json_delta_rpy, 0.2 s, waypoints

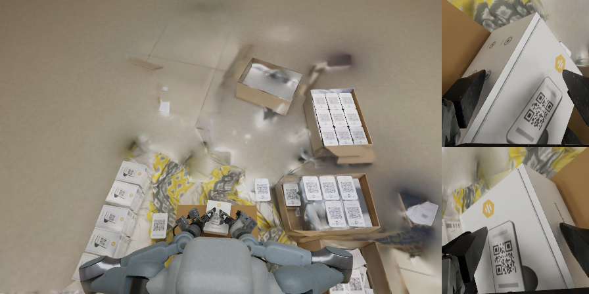R 327 -14 275, 59 34 -73, -33 -72 -60, 74. L 333 67 278, 63 -29 -72, 39 -69 61, 75. Camera 27 -15 1568, 48 3 -88, 5 -100 -1

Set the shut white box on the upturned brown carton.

{"right": {"position": {"x": -2.8, "y": 10.0, "z": 5.9}, "rotation": {"roll": 1.2, "pitch": -0.2, "yaw": 0.9}, "grip": 0.70}, "left": {"position": {"x": -4.3, "y": -9.5, "z": 3.6}, "rotation": {"roll": -1.2, "pitch": 0.3, "yaw": -0.6}, "grip": 0.71}}
